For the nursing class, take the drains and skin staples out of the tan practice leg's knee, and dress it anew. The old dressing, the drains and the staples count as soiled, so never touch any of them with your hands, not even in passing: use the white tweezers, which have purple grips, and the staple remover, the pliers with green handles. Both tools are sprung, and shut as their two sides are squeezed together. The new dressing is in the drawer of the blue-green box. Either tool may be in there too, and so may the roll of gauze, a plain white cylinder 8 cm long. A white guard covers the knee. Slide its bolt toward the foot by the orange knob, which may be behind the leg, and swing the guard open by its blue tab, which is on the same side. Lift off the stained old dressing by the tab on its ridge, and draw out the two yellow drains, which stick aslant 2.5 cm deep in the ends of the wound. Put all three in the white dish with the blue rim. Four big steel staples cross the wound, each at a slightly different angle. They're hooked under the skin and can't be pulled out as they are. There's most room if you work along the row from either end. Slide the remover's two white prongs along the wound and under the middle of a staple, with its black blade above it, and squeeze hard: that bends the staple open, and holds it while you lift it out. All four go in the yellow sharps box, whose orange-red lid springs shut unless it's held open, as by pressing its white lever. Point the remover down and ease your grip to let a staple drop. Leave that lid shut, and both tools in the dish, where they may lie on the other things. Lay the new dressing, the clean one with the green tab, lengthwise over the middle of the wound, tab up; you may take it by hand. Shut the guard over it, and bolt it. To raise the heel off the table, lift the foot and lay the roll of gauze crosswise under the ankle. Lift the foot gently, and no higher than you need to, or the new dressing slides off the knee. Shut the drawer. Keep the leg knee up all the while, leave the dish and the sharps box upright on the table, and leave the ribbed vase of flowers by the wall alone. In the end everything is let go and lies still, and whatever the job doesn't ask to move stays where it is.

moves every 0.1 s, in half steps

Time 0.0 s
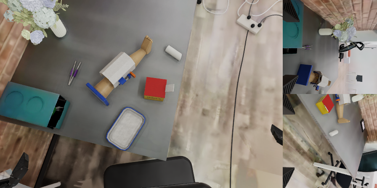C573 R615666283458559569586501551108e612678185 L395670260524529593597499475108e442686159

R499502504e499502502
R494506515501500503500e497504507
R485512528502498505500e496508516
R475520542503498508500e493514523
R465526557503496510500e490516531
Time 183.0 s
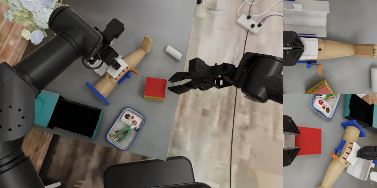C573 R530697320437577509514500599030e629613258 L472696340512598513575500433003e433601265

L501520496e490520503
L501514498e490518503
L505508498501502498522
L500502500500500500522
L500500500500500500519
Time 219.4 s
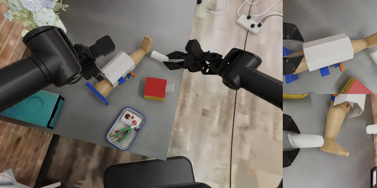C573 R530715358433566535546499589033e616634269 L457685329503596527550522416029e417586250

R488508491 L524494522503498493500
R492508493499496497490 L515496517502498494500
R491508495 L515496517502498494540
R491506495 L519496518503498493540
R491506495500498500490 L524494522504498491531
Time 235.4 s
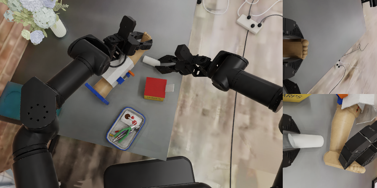C573 R520722356432566531540498592033e609638273 L506699377552564557574500433042e435631269

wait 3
R492500510500506500490
R483502517500510500490
R478500517501510503490
R479500515499512502490
R478502513500514500490
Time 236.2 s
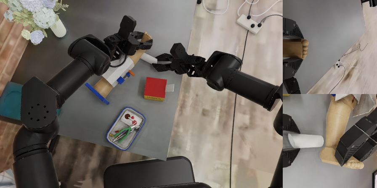C573 R516722360435566538549498587033e606639274 L506699377552564557574500433042e435631269

R470498510500514500490
R469500507500514500490
R476500506500510500490
R479500505500510500490
R483500506500512500490
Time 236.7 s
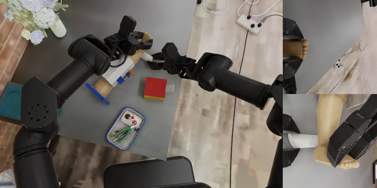C573 R511722362440566545558498582033e603640275 L506699377552564557574500433042e435631269

R477500504499510502490
R480500503500510500490
R483502504500510500490
R487500501
R490502505
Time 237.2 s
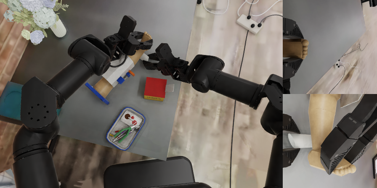C573 R506722363443566549564498577033e599642277 L506699377552564557574500433042e435631269

R493502508500504500490
R491500507
R495500502 L500504500
L502506501499500502490
R503502503 L502510501
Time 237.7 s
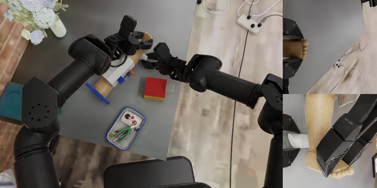C573 R504722364443566550565498576033e598642277 L507699378552564557574500433042e435631269

R503502503 L500512500497500503490
L496514500
L496512500
L496512500
L496514499497500503490
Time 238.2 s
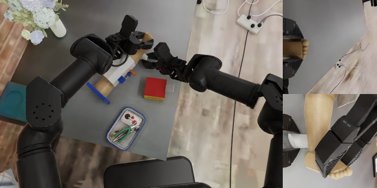C573 R505723364444566550565498576033e597642277 L507701378551565556574500433042e438632269

L496514499
L496512499
L496512499499500504490
L496514499
L496514499
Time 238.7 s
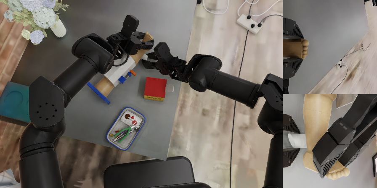C573 R505723364444566550565498576033e597642277 L508702378551566556574500433042e439632270

L496514500497500503490
L496514500
L494512500e504512500
L494512498499500504490e503512499
L494510500
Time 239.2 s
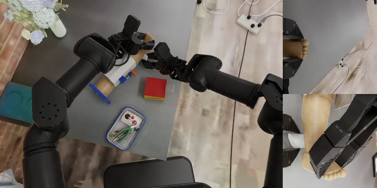C573 R505723364444566550565498576033e597642277 L509703378551567555573500432042e441633270

L491508501
L492510499
L493508497
L493508497
L492508499
L492508499
L492508499
L493508497
L493508497
L492508499
L492508499
L492508499
L492508499
R503500499 L492510499
R504500500 L493510497
R506500500 L494508498
R506500500 L494508500
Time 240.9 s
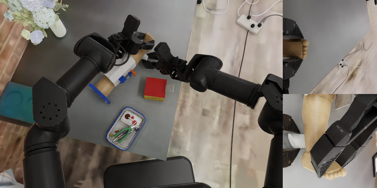C573 R505723364444566550565498576033e598642277 L509703379550567555574500432042e441633270

R506500500 L492508499
R504500500 L493508497
L494508498
L494508500
L494508500
L492508499
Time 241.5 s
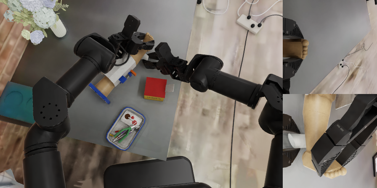C573 R506723364444566550565498576033e598642277 L509703379550567555574500432042e441634270

L493508497
L494506498
L492506499
L492508499
L494508500
L494506500
L492506499
L492506499
L494508500
L494510500
R500500500500500500514 L492510499499498502529
R500500500500500500513 L493508497499498502529
R500500500500500500511 L494508498499500502526
L495510496497500501512
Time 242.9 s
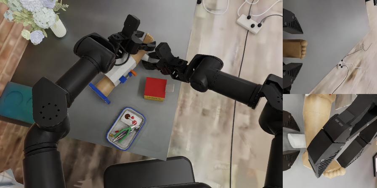C573 R506723364444566550565498576043e598642277 L508703379550566555574500433067e441634270

L493514495
L493514495
L493514495
L494516493
R503492497 L490506487
